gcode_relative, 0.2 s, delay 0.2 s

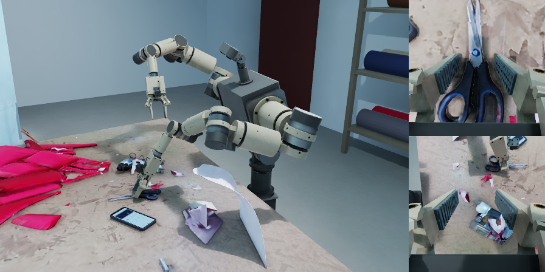R 500 -81 268, 2 50 -87, 100 -4 0, 51. L 656 130 21, 51 -5 -86, -10 -100 0, 49. Base. Head -8 58. Camera 874 1624 808, -31 -89 -34, -95 33 0

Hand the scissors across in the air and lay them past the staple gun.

T1 G91 G1 X0.0 Y0.0 Z0.0 A0.0 B0.0 C0.0 S49.5
T2 G91 G1 X-0.5 Y-0.4 Z-1.5 A0.1 B0.1 C0.0 S49.0
